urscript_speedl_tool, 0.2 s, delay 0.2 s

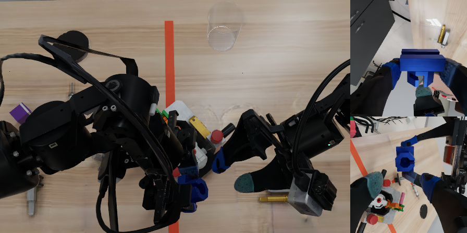R 71 549 88, -79 50 -37, -61 -72 34, 47. L 23 580 71, 40 85 -35, 10 34 94, 44. Camera 816, 0 95 30, 100 0 0

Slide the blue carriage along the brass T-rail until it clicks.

speedl(in_tool([-0.001, 0.008, 0.064, 0.02, 0.02, -0.01]), a=5) # right
rq_move(127) # right
speedl(in_tool([0.001, 0.001, -0.001, 0.02, -0.01, -0.02]), a=5) # left
rq_move(255) # left
